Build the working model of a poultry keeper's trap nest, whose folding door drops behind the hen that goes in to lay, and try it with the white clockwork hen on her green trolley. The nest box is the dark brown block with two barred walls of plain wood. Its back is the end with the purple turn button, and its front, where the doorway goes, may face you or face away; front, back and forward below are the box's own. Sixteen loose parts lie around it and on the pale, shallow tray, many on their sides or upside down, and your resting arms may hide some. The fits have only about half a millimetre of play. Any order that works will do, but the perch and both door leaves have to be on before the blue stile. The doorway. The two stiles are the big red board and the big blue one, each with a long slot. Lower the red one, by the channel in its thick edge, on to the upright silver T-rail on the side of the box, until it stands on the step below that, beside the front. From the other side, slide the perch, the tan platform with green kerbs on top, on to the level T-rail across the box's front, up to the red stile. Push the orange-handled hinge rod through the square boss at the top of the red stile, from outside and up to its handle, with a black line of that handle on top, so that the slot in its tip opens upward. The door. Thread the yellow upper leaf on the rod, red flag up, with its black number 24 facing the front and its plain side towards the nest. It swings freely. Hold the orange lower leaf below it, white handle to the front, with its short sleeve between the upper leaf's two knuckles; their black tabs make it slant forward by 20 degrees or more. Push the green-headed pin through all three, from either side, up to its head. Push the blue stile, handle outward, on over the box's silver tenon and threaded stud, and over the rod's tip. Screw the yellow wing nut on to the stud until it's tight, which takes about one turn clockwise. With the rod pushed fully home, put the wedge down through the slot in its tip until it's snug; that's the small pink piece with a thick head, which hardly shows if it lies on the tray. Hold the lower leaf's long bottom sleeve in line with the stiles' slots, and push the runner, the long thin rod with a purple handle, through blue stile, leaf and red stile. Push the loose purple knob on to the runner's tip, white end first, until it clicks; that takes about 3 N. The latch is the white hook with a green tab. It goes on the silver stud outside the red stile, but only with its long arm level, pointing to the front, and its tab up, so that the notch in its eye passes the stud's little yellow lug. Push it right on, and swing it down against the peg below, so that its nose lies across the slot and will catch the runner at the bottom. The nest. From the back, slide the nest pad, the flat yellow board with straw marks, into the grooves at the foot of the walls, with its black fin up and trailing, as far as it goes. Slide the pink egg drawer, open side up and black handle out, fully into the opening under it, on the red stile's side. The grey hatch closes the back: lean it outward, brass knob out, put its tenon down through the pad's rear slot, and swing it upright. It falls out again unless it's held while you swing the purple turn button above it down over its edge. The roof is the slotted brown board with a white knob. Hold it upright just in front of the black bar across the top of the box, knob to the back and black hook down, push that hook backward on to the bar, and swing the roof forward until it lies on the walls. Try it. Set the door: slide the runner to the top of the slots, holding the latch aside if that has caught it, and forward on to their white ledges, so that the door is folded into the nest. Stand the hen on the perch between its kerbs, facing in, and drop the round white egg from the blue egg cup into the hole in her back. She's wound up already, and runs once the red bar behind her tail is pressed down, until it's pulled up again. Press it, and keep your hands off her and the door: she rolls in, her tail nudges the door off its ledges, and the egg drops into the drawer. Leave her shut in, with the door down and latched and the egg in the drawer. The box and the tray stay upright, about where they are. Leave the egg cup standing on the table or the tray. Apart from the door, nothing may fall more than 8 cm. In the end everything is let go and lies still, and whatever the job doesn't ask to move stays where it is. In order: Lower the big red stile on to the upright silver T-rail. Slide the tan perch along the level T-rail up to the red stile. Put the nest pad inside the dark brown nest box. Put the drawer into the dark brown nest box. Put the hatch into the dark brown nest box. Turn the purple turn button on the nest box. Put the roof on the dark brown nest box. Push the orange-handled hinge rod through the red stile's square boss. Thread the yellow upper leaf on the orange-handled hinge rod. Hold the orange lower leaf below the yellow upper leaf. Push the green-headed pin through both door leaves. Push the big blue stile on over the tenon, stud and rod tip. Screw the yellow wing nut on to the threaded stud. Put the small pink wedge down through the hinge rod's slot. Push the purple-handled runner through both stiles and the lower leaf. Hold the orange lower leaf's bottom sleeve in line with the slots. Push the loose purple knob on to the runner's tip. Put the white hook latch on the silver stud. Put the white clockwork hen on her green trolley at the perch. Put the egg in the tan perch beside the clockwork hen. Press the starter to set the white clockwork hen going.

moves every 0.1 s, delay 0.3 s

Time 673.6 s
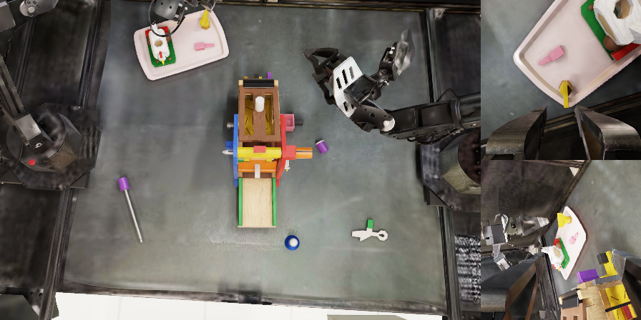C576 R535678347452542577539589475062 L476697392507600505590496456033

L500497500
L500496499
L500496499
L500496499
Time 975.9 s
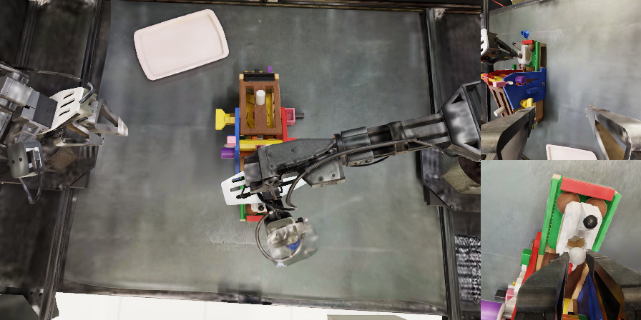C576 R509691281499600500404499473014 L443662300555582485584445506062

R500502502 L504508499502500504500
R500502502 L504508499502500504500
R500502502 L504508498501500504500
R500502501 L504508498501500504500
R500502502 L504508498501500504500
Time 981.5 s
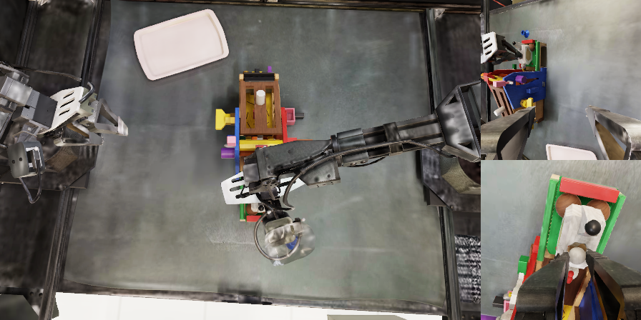C576 R509695282500600500403500475014 L443662300555582485584445506062

L504508498502500504500
L505508498501500504500
L504507497501501504500
L504508497501501504500
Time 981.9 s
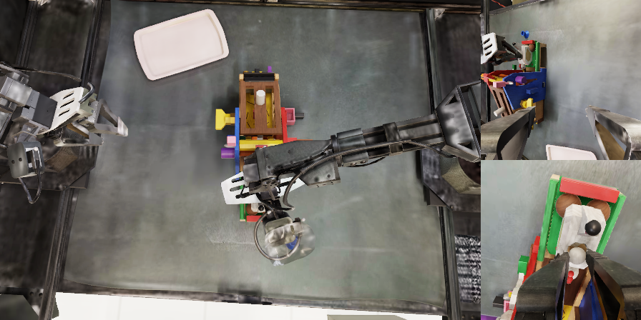C576 R509695282500600500403500475014 L443662300555582485584445506062

L505508498502500504500
L504509499502500505500
L504509499502500505500
L504507498501501504500
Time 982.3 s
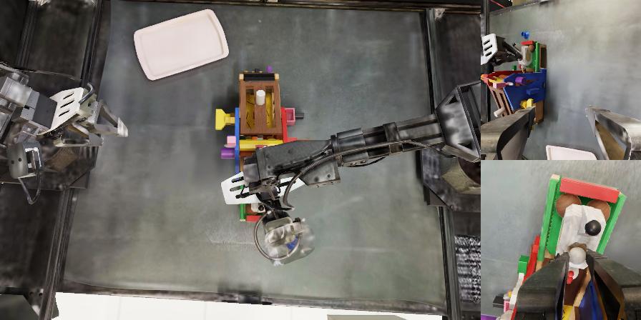C576 R509695282500600500403500475014 L443662299555582485584445506062

L504508497501501504500
L505508498501500504500
L505508498501500504500
L505508498502500504500
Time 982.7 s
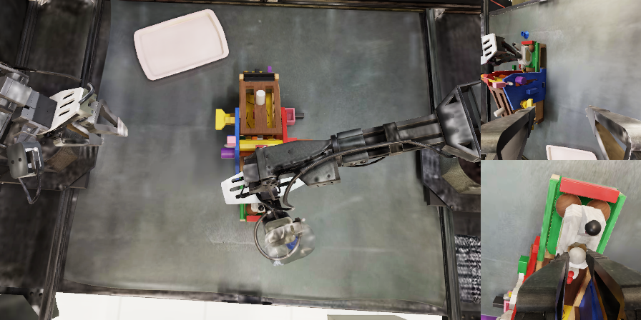C576 R509695282500600500403500475014 L443662300555582485584446505062

R499500500501500500516 L505508498502500504500
R500500501501500500516 L504508498501500504500
R499499500500500501510 L504508497501500505500
L504508498501500505500
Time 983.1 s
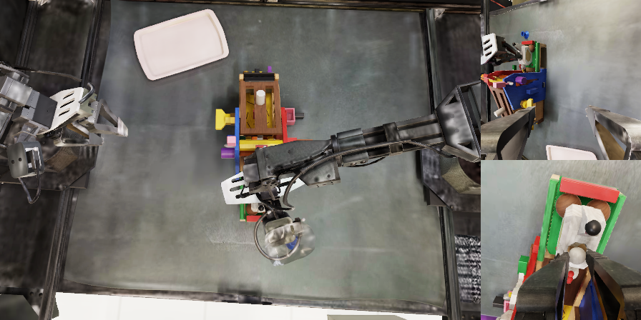C576 R509695282500600500403500475019 L443662300555582485583445506062

L504507497501501504500
L504508498502501504500
R500488499 L505508498502500504500
R500477500 L505508498502500504500
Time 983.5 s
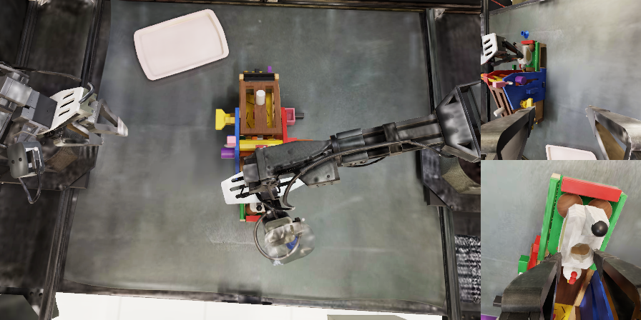C576 R509695282500600500403500475028 L443662300555582485584446506062

R501468499501498500500 L504508498501500504500
R500460498501496502500 L504508497501501504500
R504461496502490502500 L504508498501501504500
R507462494504486501500 L505508498501500504500
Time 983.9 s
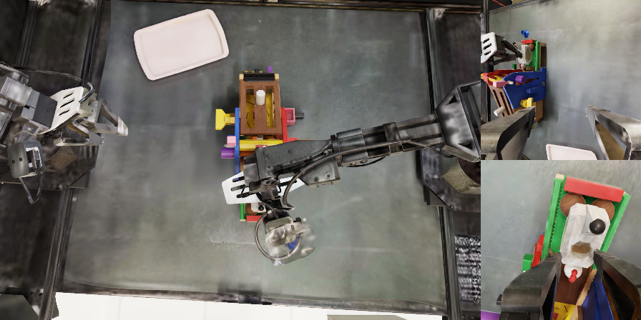C576 R510692282502600501403502475029 L443662300555582485584445506062

R511465493505482500500 L505508498501500504500
R514466493505480500500 L504507498502500504500
R515466493506480500500 L504508498502500504500
R515466494506480499500 L504508498501500504500
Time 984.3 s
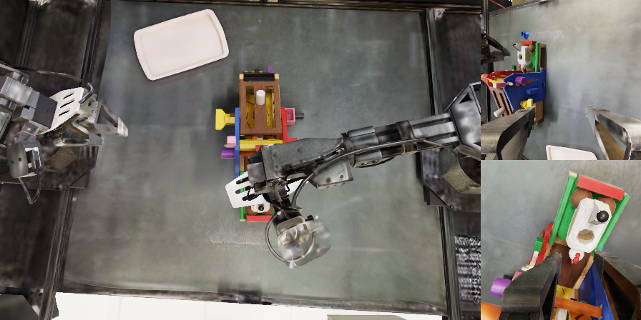C576 R513683281504600505408505460029 L443662300555582485584445506062

R517467495506480498472 L504508497501500504500
R517466495506480498472 L504508498501500504500
R515469496506480499485 L505508498501500504500
R513472495507480498500 L504508498501501504500
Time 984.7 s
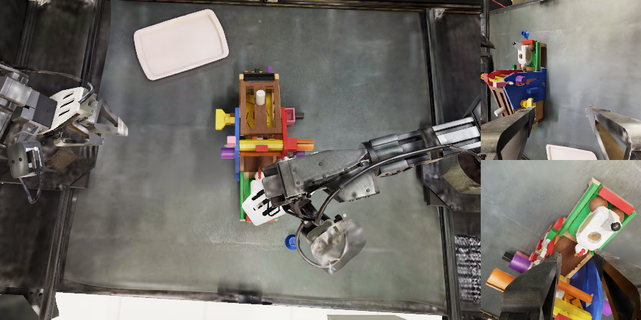C576 R519675278505599512422512439016 L443662300555582485584445506062

R505485494507480498500 L504508498502501504500
R497496493507480498500 L504508498502500504500
R488509491506480497500 L504509498502500505500
R483519490507480496500 L504508497501500504500
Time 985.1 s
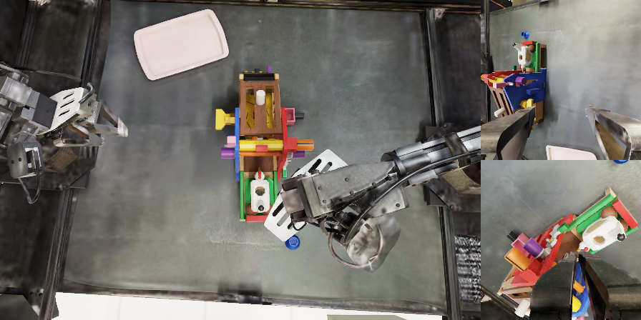C576 R525668276506598521440520423000 L443662300555582485584445506062

R482524489507480496500 L504508497501500505500
R482526489507480496500 L504508498501500504500
R483525488507480496500 L504508498501500504500
R483525488507480495500 L504507498501500504500
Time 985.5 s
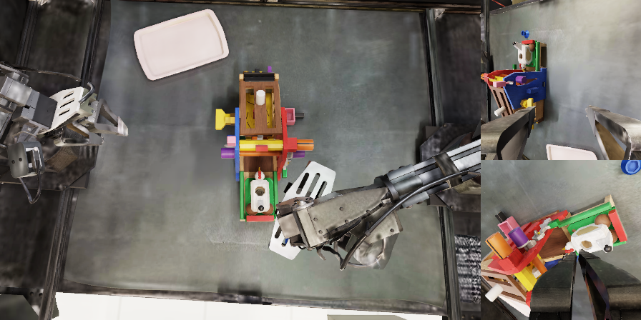C576 R521674273504596529462528412000 L443662300555582485584445506062

R484525488507481496500 L504508497501501504500
R485523490506483496500 L504508497501501504500
R490515493504488498500 L504508498501500504500
R492511499503493499500 L505508499502500504500
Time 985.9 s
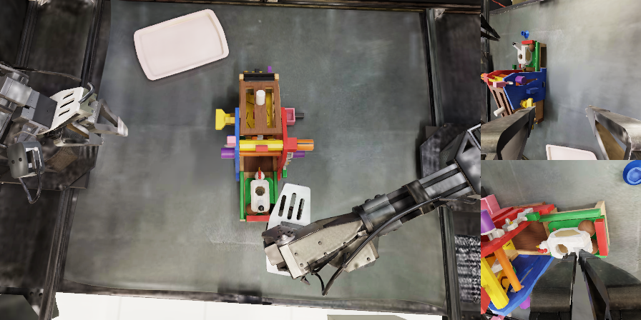C576 R517685268503593537486537408000 L443662300555582485584445506062

R493511502503495500500 L505508499502500504500
R493512503503496500500 L504508499502500504500
R496508503502497500500 L505507498501500504500
R498507504502498499500 L505508498501500504500
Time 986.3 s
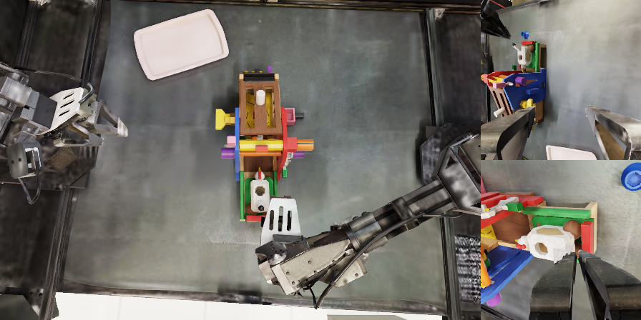C576 R514690266501592540497540408000 L443662300555582485584445505062

R499506505 L504508498501500504500
R499507506 L505508498501500504500
R498507507 L504509499502500504500
R498509508 L504509499502500505500
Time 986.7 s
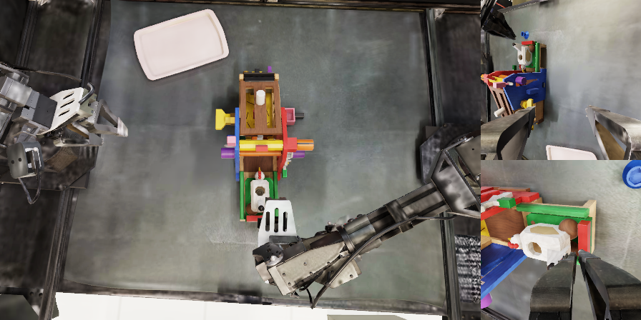C576 R513693267500591540498540409000 L443662299555582485584445506062

R498507508 L504509498502500505500
R499504508 L505508498501500504500
R499501508 L504507498501500504500
R499500507 L505508498501500504500
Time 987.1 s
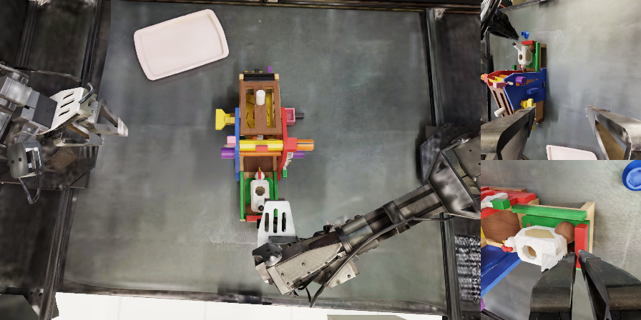C576 R513696267500591540499540409000 L443662300555582485584445506062

R499500506 L504508498501500504500
R498499506 L504507498501500504500
R499499506 L504508498502500504500
R499499505 L505508498502500504500
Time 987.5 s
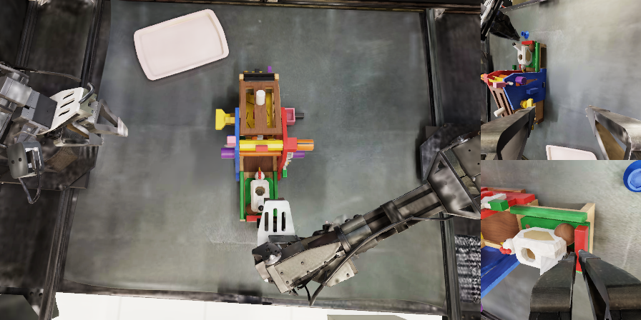C576 R513697267500591540500540409000 L443662300555582485584445506062

R499499503 L504508498501500504500
R499499504 L504508498501501505500
R499499504 L504508498501501504500
R499499504 L505508499502500504500
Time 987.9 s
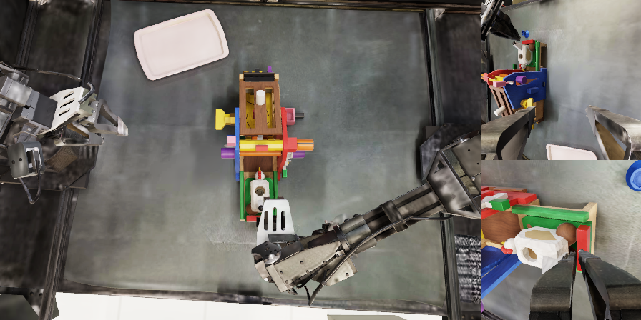C576 R513697267500591541499541409000 L443662300555582485583445506062

R499499504 L504508498502500504500
R499499504 L504508498501500504500
R499498504 L504508497501501504500
R499499504 L504508497501500504500
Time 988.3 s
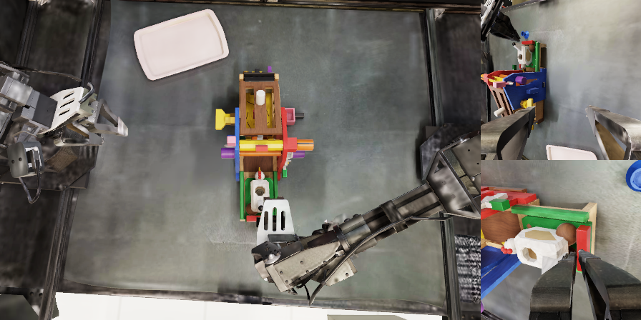C576 R513697267500591541499541409000 L443662300555582485584445506062

R499499503 L504508498501500504500
R499499503 L505508498502500504500
R499499503 L505508498502500504500
R499499502 L504508497501501504500
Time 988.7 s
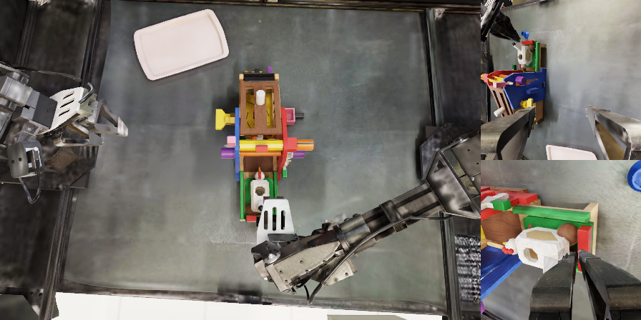C576 R513697268500591541499541409000 L443662300555582485584445506062

R499499502 L504508497501501505500
R499499502 L504508497501500504500
R499499502 L504507498501500504500
R500499502 L504508498502500504500
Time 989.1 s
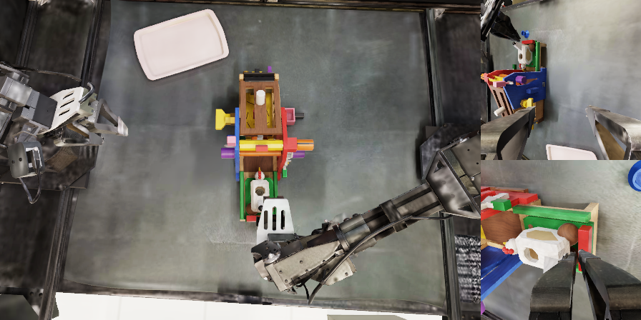C576 R513697268500591541499541409000 L443662300555582485584445505062

R499499502 L504508498501500504500
L504508498501501504500
L504508497501501504500
L504508498502500504500
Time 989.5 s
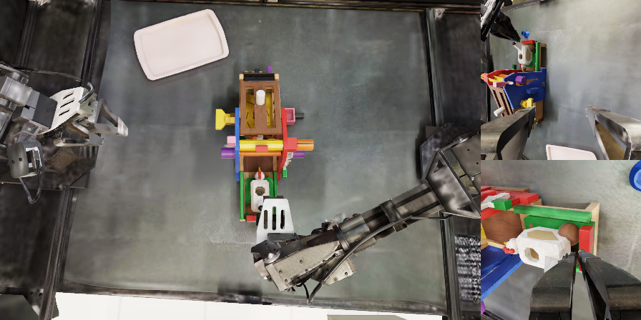C576 R513697268500591542499542409000 L443662300555582485584445506062

L505508498502500504500
L504508498501500504500
L504507497501500504500
L504508498501500504500
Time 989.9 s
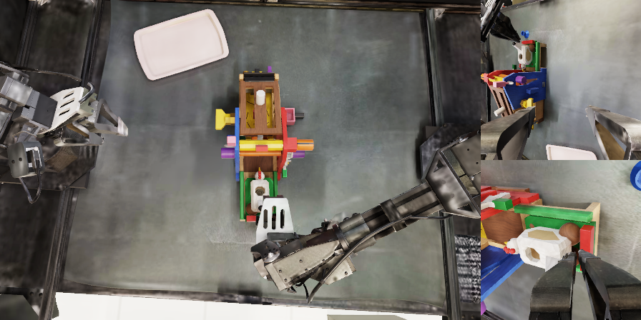C576 R513697268500591542499542409000 L443662300555582485584445506062

L505508498501500504500
R499502500 L504508498501500504500
R500506500 L504508498502501504500
R499508500 L504508498502501504500
R500510501 L504508498502500504500
R501510501 L504508498502500504500
R501509501 L504508498501501504500
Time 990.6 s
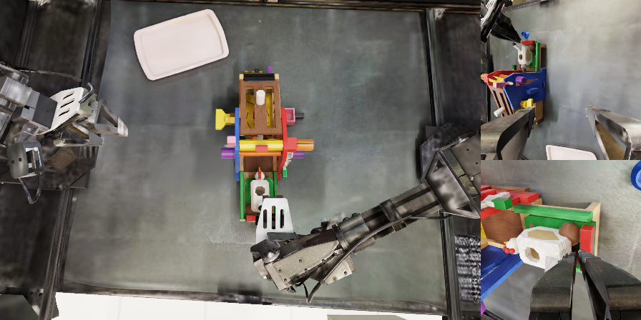C576 R513698268500591542500542409000 L443662300555582485584445506062

R501508500 L504508497501501505500
R501508500 L504508498501500505500
R501507500 L504509498502500505500
R501508500 L505508498501500504500
